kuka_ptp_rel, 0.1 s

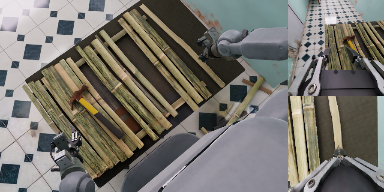R joints -47 15 -31 89 88 -26 13, 342 -465 32, 26 1 -96, 4 -100 0, 0. L joints 66 -31 13 -120 -59 13 -39, 416 220 182, 75 -11 -65, -15 -99 0, 50. Camera 140 43 1157, 19 -15 -97, -62 -78 0

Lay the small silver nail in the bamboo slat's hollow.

R: PTP_REL {A1 0.06, A2 0.04, A3 -0.13, A4 0.02, A5 0.07, A6 0.02, A7 0.09}
R: GRIP(0.0)
L: GRIP(50.4)
